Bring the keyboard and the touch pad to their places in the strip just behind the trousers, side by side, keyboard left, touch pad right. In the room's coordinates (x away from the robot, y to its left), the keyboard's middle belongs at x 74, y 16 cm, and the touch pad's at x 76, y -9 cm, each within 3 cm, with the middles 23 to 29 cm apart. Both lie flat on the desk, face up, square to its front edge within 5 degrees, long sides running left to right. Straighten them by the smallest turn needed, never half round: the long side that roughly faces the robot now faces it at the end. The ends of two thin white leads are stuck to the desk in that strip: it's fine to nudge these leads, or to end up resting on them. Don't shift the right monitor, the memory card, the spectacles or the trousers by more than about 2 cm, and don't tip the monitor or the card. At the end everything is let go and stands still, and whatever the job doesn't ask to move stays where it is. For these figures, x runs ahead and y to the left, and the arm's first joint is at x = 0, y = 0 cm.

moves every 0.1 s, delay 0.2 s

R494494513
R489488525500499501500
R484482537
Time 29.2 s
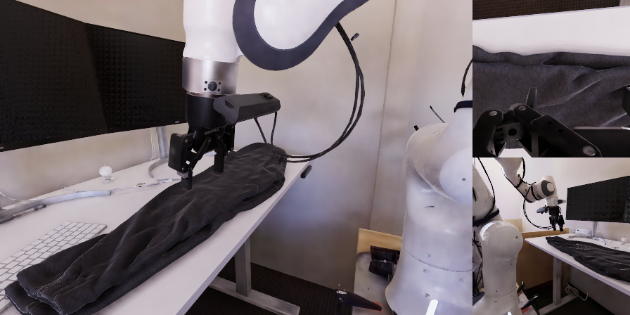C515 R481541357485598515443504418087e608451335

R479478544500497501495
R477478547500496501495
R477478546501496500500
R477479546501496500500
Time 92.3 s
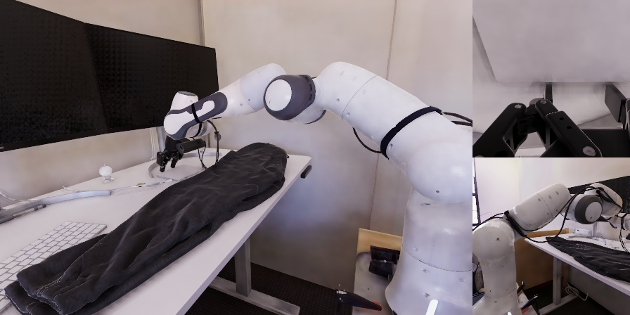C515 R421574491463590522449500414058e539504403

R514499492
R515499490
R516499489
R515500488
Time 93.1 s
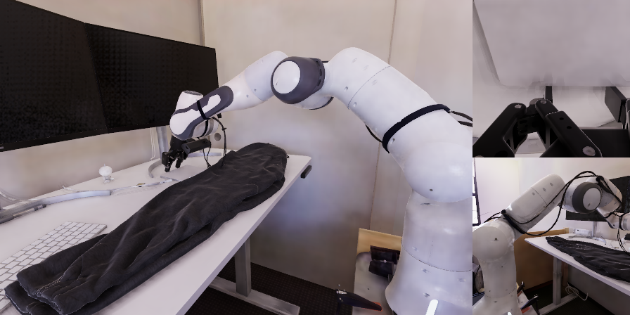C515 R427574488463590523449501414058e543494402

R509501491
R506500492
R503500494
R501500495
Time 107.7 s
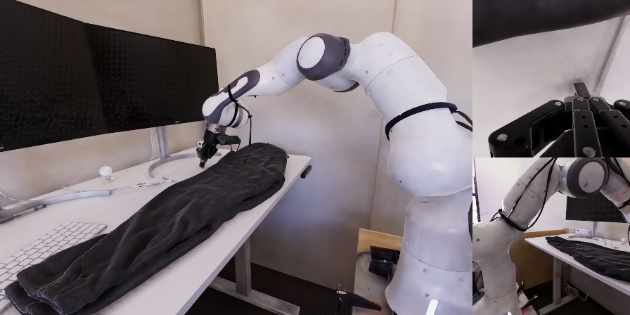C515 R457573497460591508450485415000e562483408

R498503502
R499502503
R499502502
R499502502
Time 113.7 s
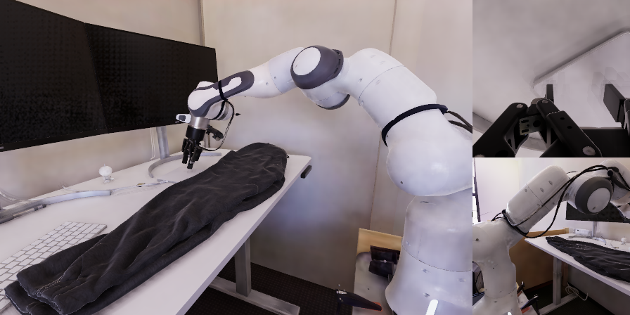C515 R444569485469595498556517419056e557491411

R515488472510472491506
R515488473509473491511
R515488474508476492506
R514488477507479493505
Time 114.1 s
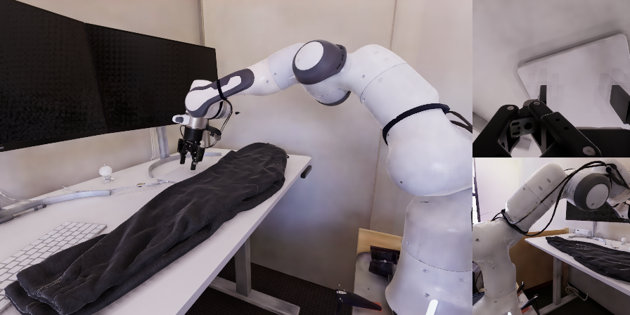C515 R445570481475597500576519438068e557489409

R514488478507480493505
R514488479506481493505
R514488479506482493505
R513488481505485494500
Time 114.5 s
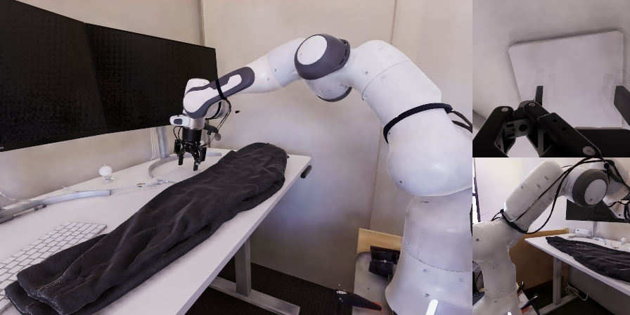C515 R447570477480598503587519455077e558486408

R512487484503489495500
R511487486502493497500
R510487488501495497500
R509488489501496498500
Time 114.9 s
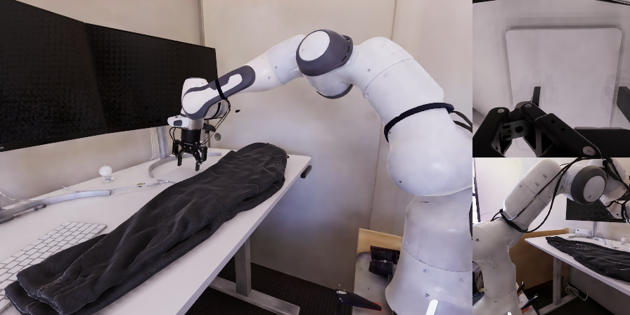C515 R448570475483598506592518466079e558484406

R509488490501496498500
R509489491500497498500
R508491494
R505495496
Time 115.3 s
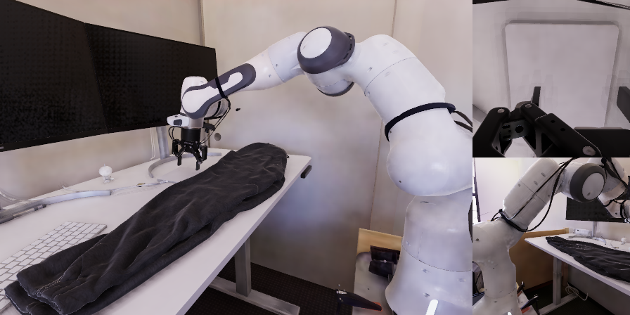C515 R448568473484599506593517469079e558482405

R502499498
R499502498
R497502498
R496501499
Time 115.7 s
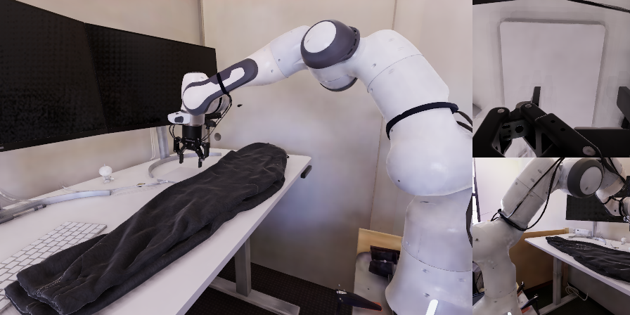C515 R451566472486599507594515470079e560480404

R495500500
R496500501
R496501502
R497501502
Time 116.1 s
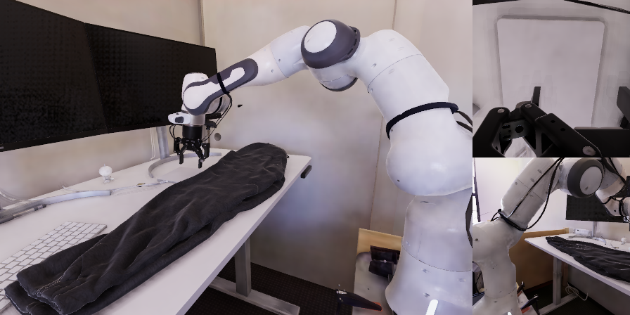C515 R451567471486599506594515470079e560480404

R497501502
R497501502
R497501502
R497501502
R497501502
R497500502
R497500501
R498500501
hold
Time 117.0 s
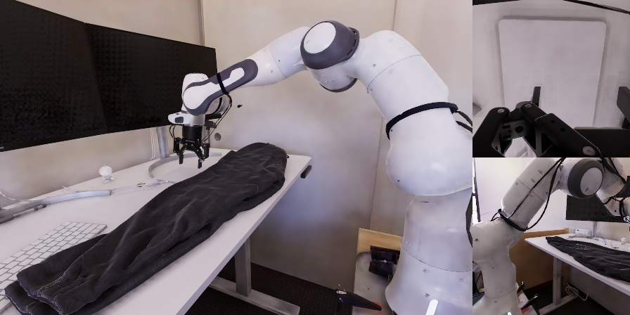C515 R450567472485599505594516469079e560480404

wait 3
R499507501501501500500
R498512503501502500500
R498513504
R498515505501503500500
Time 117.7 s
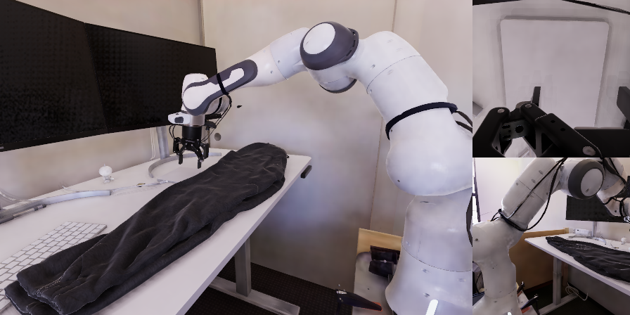C515 R450567472485599505594516469079e559481405

R499514506502503500500
R499512507502503499500
R499511506502503499500
R499510506503503499500
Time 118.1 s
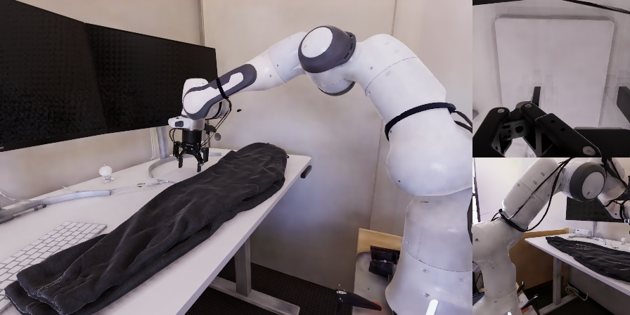C515 R449571472484599504594516469079e559483406

R499508505503503499500
R500508505503503499500
R500509506503503499500
R501507506503503499500
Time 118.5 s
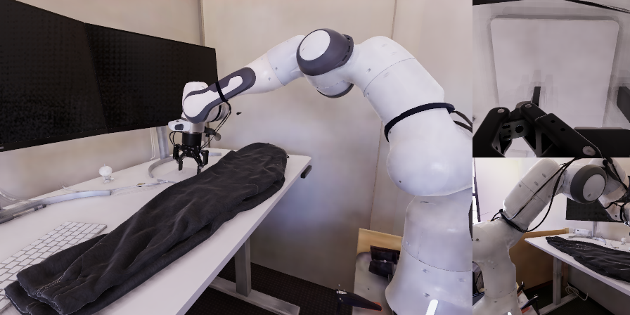C515 R449574472484599503594516469079e558484406

R501506506503503499500
R501503506503502499500
R501502506503502499500
R501502506503502499500
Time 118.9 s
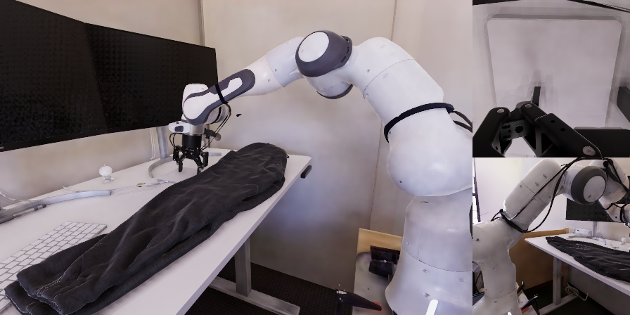C515 R449575472484599503593516468079e558485407

R501502506503502499500
R501502505503502499500
R501502503502502499500
R501502501
R501502501
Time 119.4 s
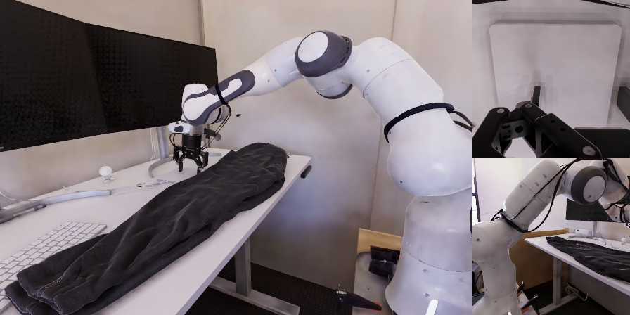C515 R449575473485599505593516467079e558485407

R500501501
R499500501
R497499501
R495498502500499500500
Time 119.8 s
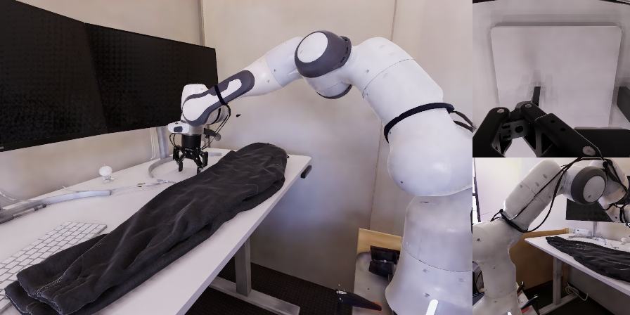C515 R449575474485599506593516466079e557485406

R492498503
R490498504500497500500
R489498505499496500500
R489499505499496499500
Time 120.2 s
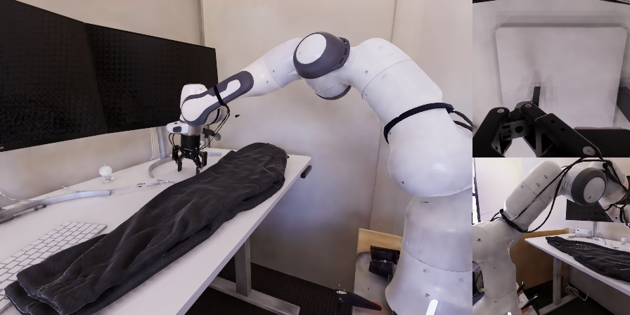C515 R447575474485599507593517467079e556486406

R489499505499495499500
R488499505498495499500
R488499505498494499500
R489499505498494499500
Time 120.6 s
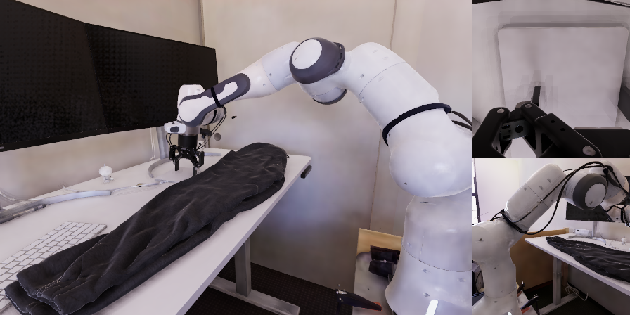C515 R444575476484598508593517469079e554489407

R489499506498494499500
R489499506498494499500
R489499505498494499500
R490499505498495499500
